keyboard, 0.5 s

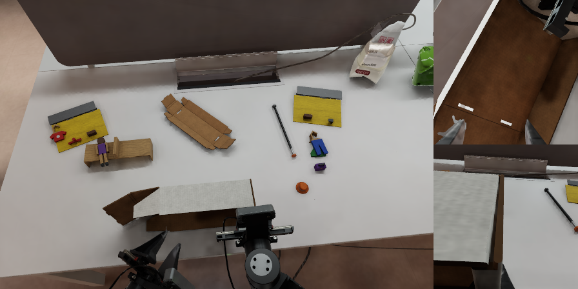R 75 650 216, -9 21 97, 100 0 9, 8. L -104 623 120, 43 17 89, 47 80 -38, 48. Camera 748, 0 86 51, 100 0 0

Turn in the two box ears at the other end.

R> x8 L> a22 f37 s6 k14 q22 l24 z22
